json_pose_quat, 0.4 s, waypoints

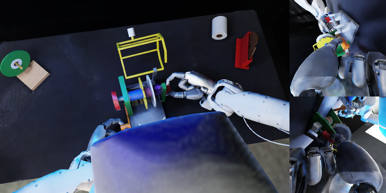R 383 -82 85, -11 93 -36, -99 -10 4, 16, tips -44 -82 198, -43 -108 199, -26 -75 100, -5 -78 94, 13 -85 83. L 266 100 59, 27 -85 -44, 65 50 -57, 20, tips -42 81 194, -42 112 196, -25 76 99, -4 78 94, 15 84 84. Camera 175 37 814, 25 -3 -97, -13 -99 0
{"right": {"position": [0.383, -0.082, 0.085], "rotation": [0.368, -0.605, 0.561, 0.429], "gripper": 0.016, "thumb": [-0.044, -0.082, 0.198], "index": [-0.043, -0.108, 0.199], "middle": [-0.026, -0.075, 0.100], "ring": [-0.005, -0.078, 0.094], "little": [0.013, -0.085, 0.083]}, "left": {"position": [0.266, 0.100, 0.059], "rotation": [0.293, 0.240, 0.815, -0.438], "gripper": 0.020, "thumb": [-0.042, 0.081, 0.194], "index": [-0.042, 0.112, 0.196], "middle": [-0.025, 0.076, 0.099], "ring": [-0.004, 0.078, 0.094], "little": [0.015, 0.084, 0.084]}}

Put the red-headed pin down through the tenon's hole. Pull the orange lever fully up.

{"right": {"position": [0.382, -0.081, 0.067], "rotation": [0.367, -0.604, 0.562, 0.430], "gripper": 0.000, "thumb": [-0.044, -0.082, 0.199]}, "left": {"gripper": 0.008, "index": [-0.042, 0.111, 0.196]}}
